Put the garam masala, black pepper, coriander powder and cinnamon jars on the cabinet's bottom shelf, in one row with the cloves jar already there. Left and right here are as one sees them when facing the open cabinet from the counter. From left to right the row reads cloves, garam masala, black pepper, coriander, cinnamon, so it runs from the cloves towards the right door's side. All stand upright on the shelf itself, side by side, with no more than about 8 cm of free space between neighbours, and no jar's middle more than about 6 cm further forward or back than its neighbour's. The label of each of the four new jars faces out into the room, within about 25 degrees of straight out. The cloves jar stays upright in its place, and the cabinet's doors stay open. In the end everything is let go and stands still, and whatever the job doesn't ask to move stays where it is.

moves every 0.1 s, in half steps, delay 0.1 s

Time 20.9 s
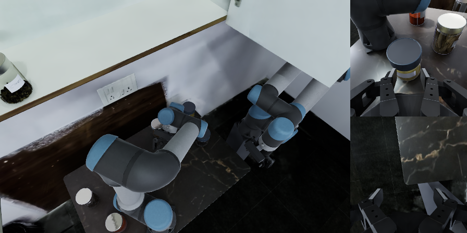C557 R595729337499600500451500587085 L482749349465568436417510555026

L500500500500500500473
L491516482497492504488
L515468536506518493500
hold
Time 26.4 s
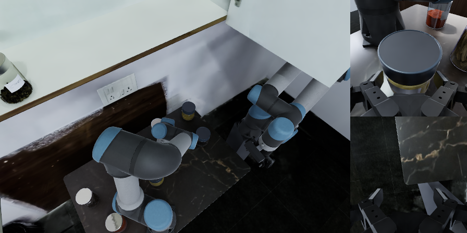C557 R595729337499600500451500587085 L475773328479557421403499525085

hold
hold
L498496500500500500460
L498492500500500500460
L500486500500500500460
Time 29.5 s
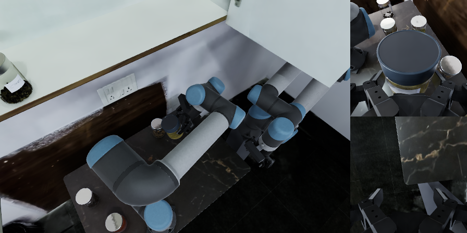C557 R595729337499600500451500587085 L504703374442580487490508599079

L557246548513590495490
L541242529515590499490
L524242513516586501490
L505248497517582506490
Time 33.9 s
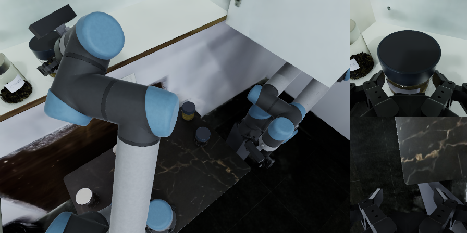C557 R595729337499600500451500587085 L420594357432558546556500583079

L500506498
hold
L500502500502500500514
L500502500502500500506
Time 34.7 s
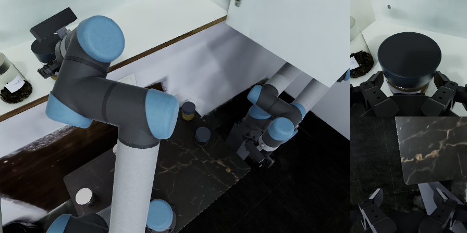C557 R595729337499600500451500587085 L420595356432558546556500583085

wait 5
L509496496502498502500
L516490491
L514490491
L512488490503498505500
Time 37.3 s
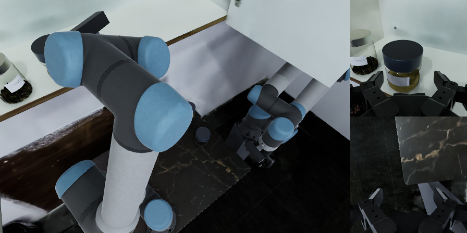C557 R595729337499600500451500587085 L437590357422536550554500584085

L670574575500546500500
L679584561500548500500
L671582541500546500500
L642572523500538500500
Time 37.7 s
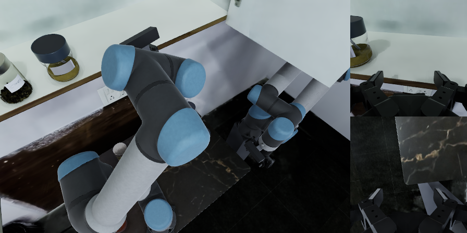C557 R595729337499600500451500587085 L468604369439536570576500565085

L594550511500526500500
L542524504500510500500
L508506500
hold
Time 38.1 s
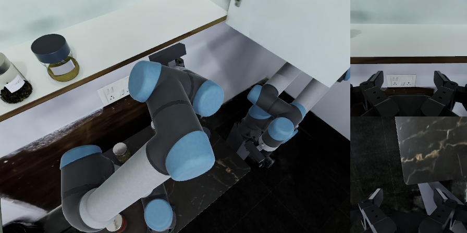C557 R595729337499600500451500587085 L480610370447536577582500557085

hold
hold
hold
L504506501498496498500
L515522505497486493500
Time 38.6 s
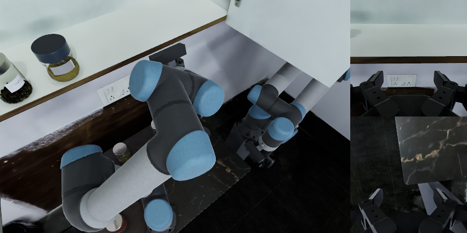C557 R595729337499600500451500587085 L480610370447536576582500557085

L532548513495468487500
L548580524491450482500
L558614536490434478500
L561648553491420474500
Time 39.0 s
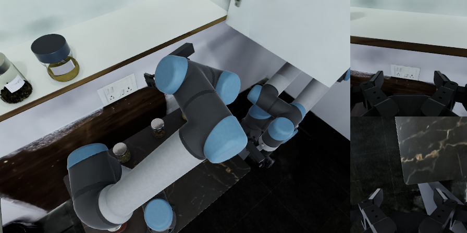C557 R595729337499600500451500587085 L487623374433546558564496577085

L557682571492408470500
L548714587494398470500
L531744600495390473500
L509768606499386475500
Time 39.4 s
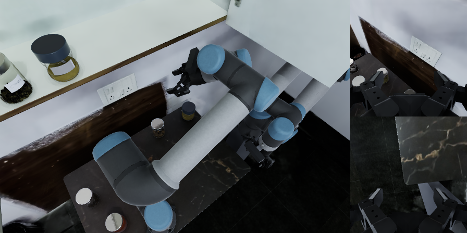C557 R595729337499600500451500587085 L497659388422562509505492600085

L486784607500384480500
L465790601499386484500
L447784589498390487500
L436768573498400489500
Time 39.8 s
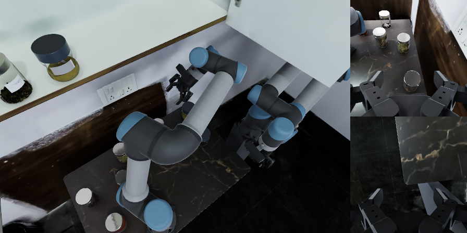C557 R595729337499600500451500587085 L492711407443570458437496578085

L434740556497412493500
L437702538497426495500
L448654524496444497500
L467596514498466498500
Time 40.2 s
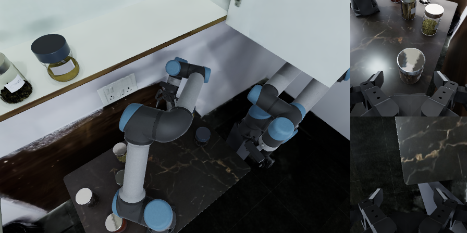C557 R595729337499600500451500587085 L481749415472571435408500539085

L485544505498486500500
L496514501
L496504497
L498504500
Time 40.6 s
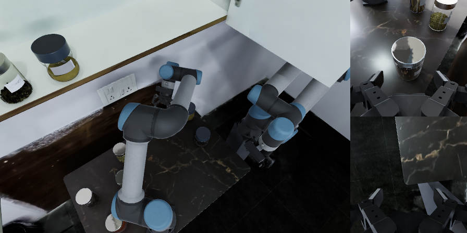C557 R595729337499600500451500587085 L479754416477571433406500533085

L498504500
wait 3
L488538469489500504500
L469600410471500510500
L461622382465500513500
L473578421478500508500
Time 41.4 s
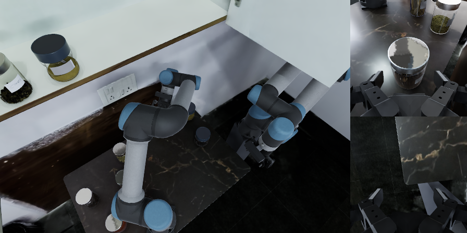C557 R595729337499600500451500587085 L475768403473560424406500533085

L491524476493500503500
hold
hold
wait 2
L500496500500500498460
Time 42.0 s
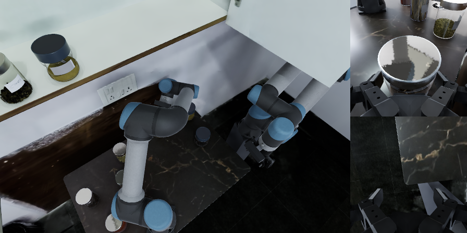C557 R595729337499600500451500587085 L474771400473557423406500533085

L500492500500500498460
L500484500500500498460
L500480500500500500460
L502474502500496500460
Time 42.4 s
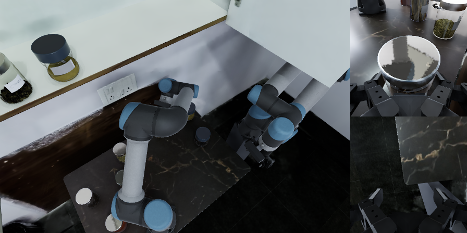C557 R595729337499600500451500587085 L474769400473557422406500533077

L504470503500494500460
L506466501502486500490
L509468498502482500490
L506478499502486500490
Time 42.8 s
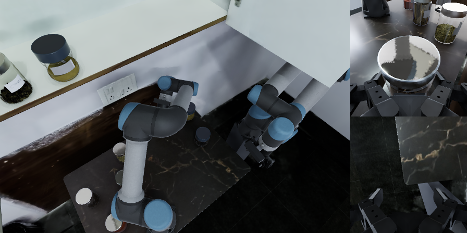C557 R595729337499600500451500587085 L475765400478557421404500526077

L502486500500494498490
L500492502
L500494500
L502494500
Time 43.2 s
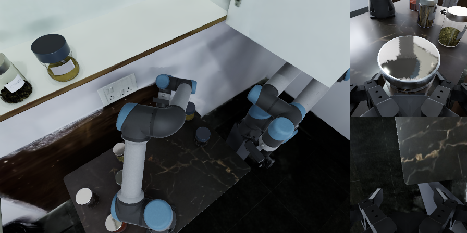C557 R595729337499600500451500587085 L475764400481557420403501524077

L502494500
L502496500
hold
hold
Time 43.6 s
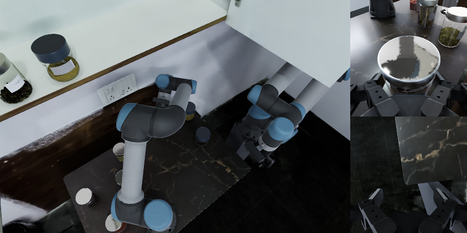C557 R595729337499600500451500587085 L475763400481557420403501524077

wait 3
L502498500502498500490
L506492499505496503490
L515486499509490506490
L523478497513484509490
L532470494516478509490
L538462492522474513490
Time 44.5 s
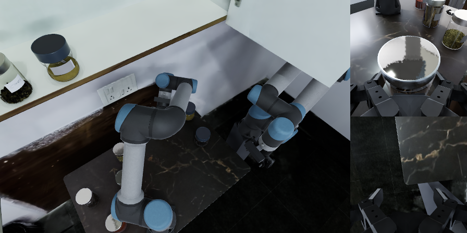C557 R595729337499600500451500587085 L479759400485563423401495515077

L545456491524470513490
L551450490526464513490
L556444487526460513490
L560438484528454514490
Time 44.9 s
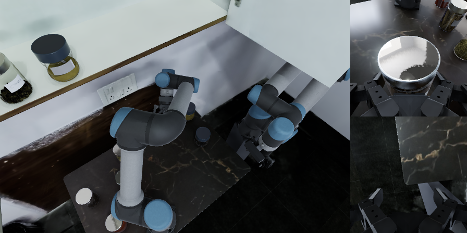C557 R595729337499600500451500587085 L488750398495574432401486492077

L563432480526452511490
L566428479527448508490
L564424474524446505490
L565422470522444502490
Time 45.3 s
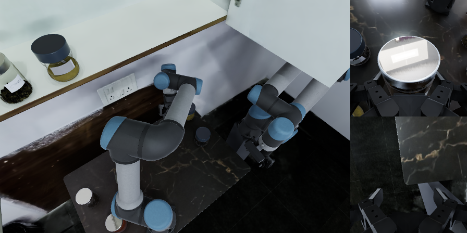C557 R595729337499600500451500587085 L500737394510584447410485459077

L566418466519444498490
L565416462515444495490
L562414457512446492490
L558416455508446489490
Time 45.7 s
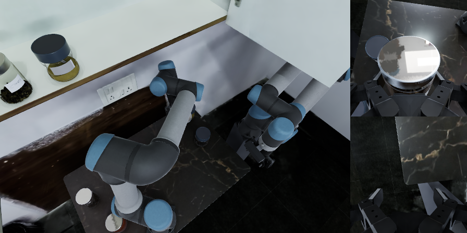C557 R595729337499600500451500587085 L511722388528588463430493429077

L555418452507450487490
L551418449503452484490
L546422446501456484490
L540426445498458481490
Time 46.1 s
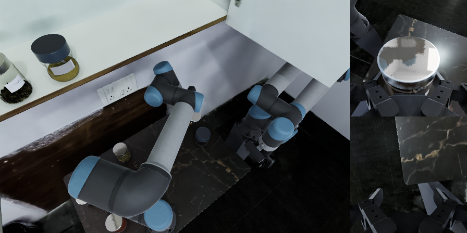C557 R595729337499600500451500587085 L521706379546586477455501411077

L536432444496462481490
L532436445493468482490
L527444448493472484490
L520452453495478485490
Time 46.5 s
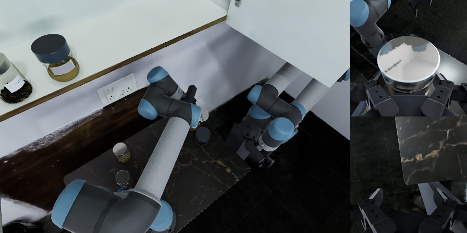C557 R595729337499600500451500587085 L527693369559580487475502403077

L516462460495482487490
L513470468494486489490
L509480475493490493490
L505490485497494495490
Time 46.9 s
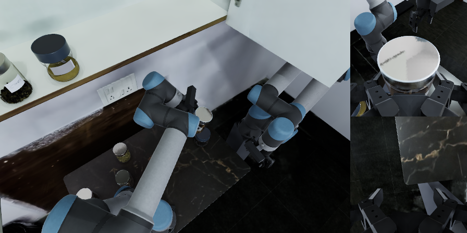C557 R595729337499600500451500587085 L529687363566574491486500401077

L504498493
hold
hold
L500504502
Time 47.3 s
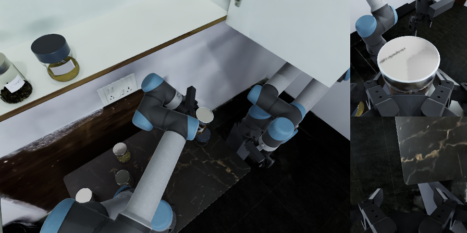C557 R595729337499600500451500587085 L530686362567574491486500401077

L500504502
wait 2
L499496504500498500490
L500480512500492502490
L499456526501484506490
L498428542504476509490
L496402552506468511490
L494380558506460509490
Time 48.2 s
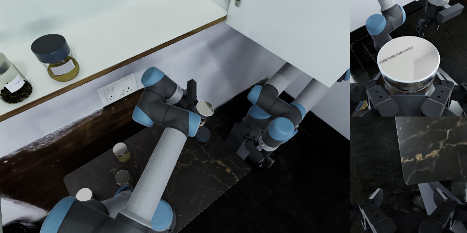C557 R595729337499600500451500587085 L529675368564577501500502400077

L490360559507452507490
L486344558510448502490
L481330553511444498490
L476322546512442492490
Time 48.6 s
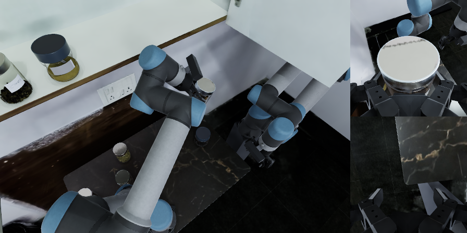C557 R595729337499600500451500587085 L527648379558578525531507405077

L470316539511440486490
L466318528512442482490
L461326519511444478490
L462340508511450476490
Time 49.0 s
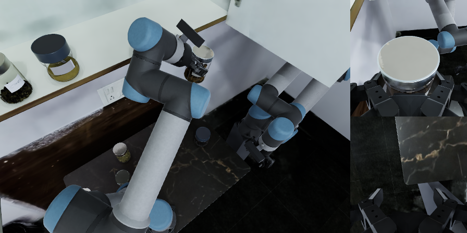C557 R595729337499600500451500587085 L521616384551569550564508424077

L461358502509456475490
L466382497509464477490
L472410496506474483490
L482446496504484489490
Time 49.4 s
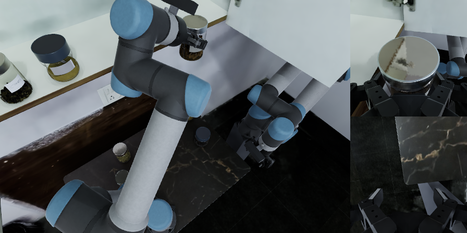C557 R595729337499600500451500587085 L514593384546559566581501442077

L490474498503494495490
L498494500
hold
hold
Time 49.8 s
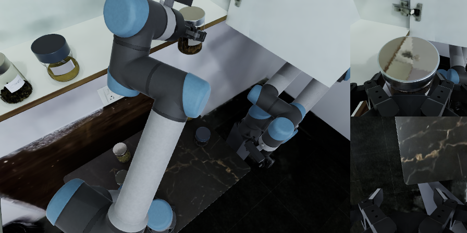C557 R595729337499600500451500587085 L513591384546557568583500444077

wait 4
L486496538500494500490
L449500622500484500490
L400510698500476500490
L390518688500478500490
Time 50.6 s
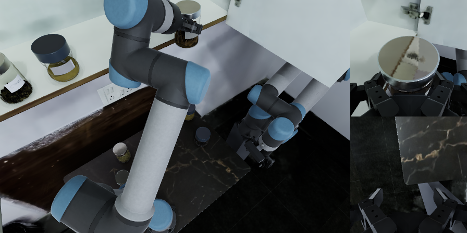C557 R595729337499600500451500587085 L505591402540557571587500451077

L432512604500488500490
L478504530
hold
hold
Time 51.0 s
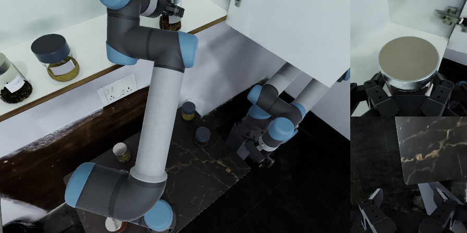C557 R595729337499600500451500587085 L497592415537557573589500455077

hold
L500506500
L502512502
L500516500
L500512500
L500506498
hold
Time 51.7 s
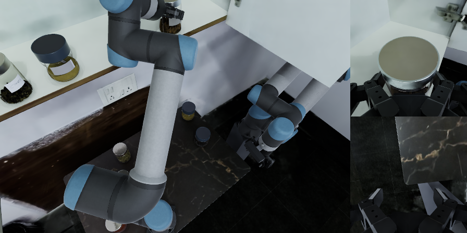C557 R595729337499600500451500587085 L497595415537557573589500455077

L500502500498500500514
L500502500498500500508
L500500500500500500508
hold
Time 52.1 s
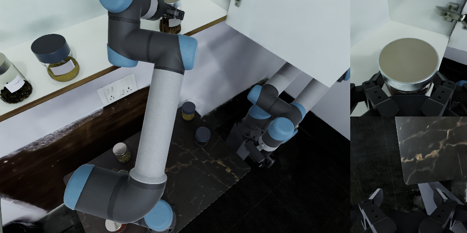C557 R595729337499600500451500587085 L497595415537558573589500455085

hold
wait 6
L498496489
L498488481502498498500
L499482473505496497500
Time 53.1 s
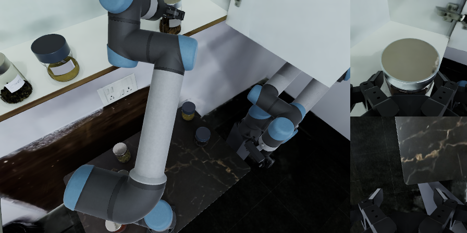C557 R595729337499600500451500587085 L497594413537557573590500455085

L503480474507494497500
L506480473509492498500
L508480473509492496500
L507480475509492496500
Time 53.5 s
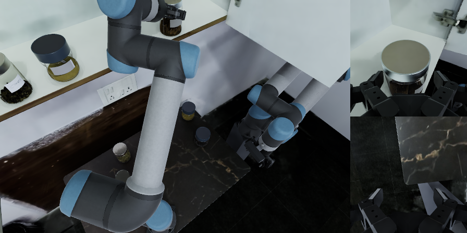C557 R595729337499600500451500587085 L497590409534553578591500460085

L509478475509492496500
L509478475511490496500
L509478475511490496500
L509480475511490496500
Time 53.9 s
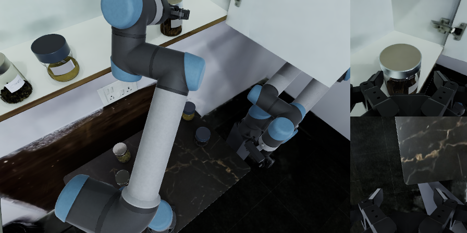C557 R595729337499600500451500587085 L499586405531547583594500465085

L511480476509490496500
L511480476511490496500
L511478478511490496500
L511478478511490496500
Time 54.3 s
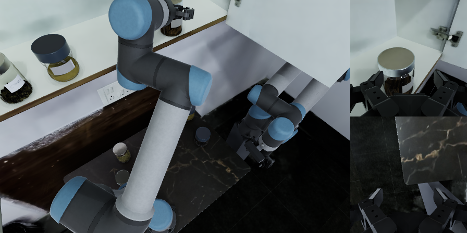C557 R595729337499600500451500587085 L501582401527540587596500471085

L513478478511490496500
L513480476511490498500
L513480476511492498500
L511480476511490498500
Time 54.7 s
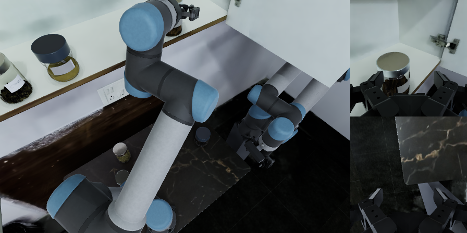C557 R595729337499600500451500587085 L504579397522534591597500476085

L511478478511490496500
L507486485509494498500
L503494495
hold
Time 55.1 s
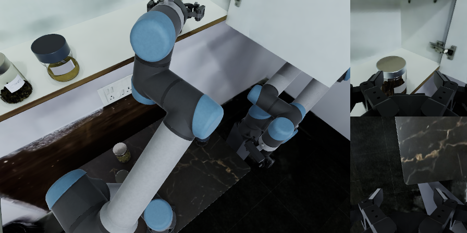C557 R595729337499600500451500587085 L505576394519529594598500480085

hold
hold
L504510501497502504500
L521530506494508511500
L547564512489518522500
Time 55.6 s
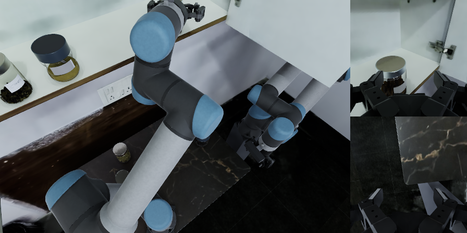C557 R595729337499600500451500587085 L506577394520531593598502478085

L574602517485530536500
L591638516479542545500
L602666511476552550500
L604688501472562549500
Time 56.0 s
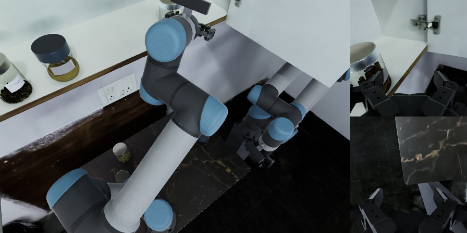C557 R595729337499600500451500587085 L521599397531547582587521455085

L605706487470568549500
L598714471468574545500
L587718452467576540500
L574710437467578532500
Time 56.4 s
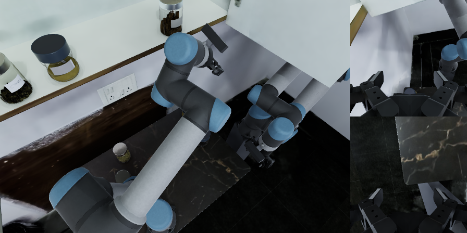C557 R595729337499600500451500587085 L539637392545572553549529418085

L562698425467576524500
L549678418469572512500
L540656416471566504500
L529630418472558498500
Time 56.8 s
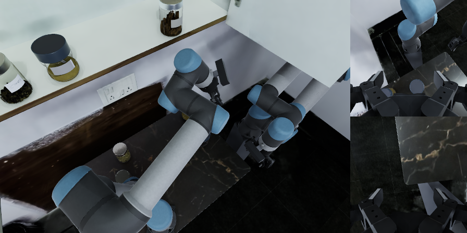C557 R595729337499600500451500587085 L549670377553584514504514401085

L521606427475550495500
L515582438479538492500
L510558453485528493500
L506534471491516496500
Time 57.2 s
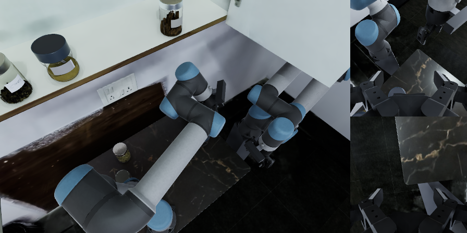C557 R595729337499600500451500587085 L553686365557581488478502403085

L502516488496508499500
L500508498
L498504502
L498504500
